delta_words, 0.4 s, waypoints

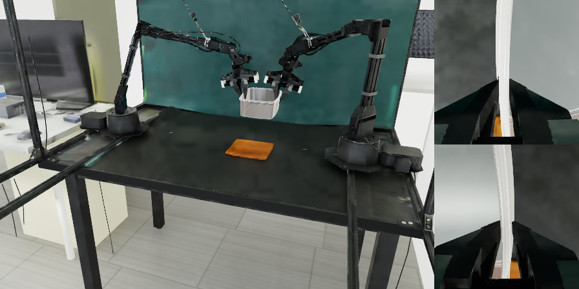R 254 374 1403, -15 96 24, 93 22 -29, 4. L 114 374 1443, 25 96 12, 93 -21 -29, 5. Camera 522, 0 38 92, 100 0 0

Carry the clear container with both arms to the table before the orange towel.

R right 17 down 50 away 13 cw 2 close 4 L right 20 down 53 away 17 tipnear 1 cw 2 close 5
